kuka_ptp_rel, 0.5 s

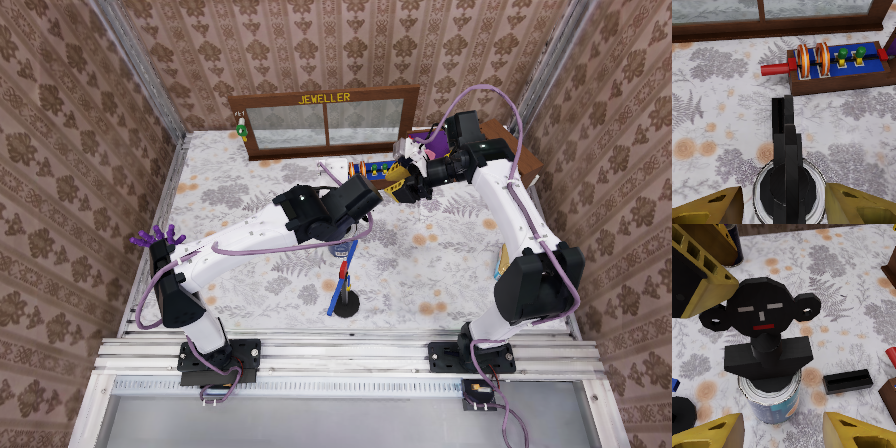R joints 9 90 88 -60 -56 -58, 317 -108 285, 10 86 -49, 99 -12 -1, 33. L joints -65 96 98 -61 -43 -50, 287 14 279, 77 0 -64, 1 -100 2, 34. Camera -172 -22 947, 50 4 -86, 2 -100 -4

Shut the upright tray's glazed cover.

R: GRIP(33.8)
L: GRIP(33.8)
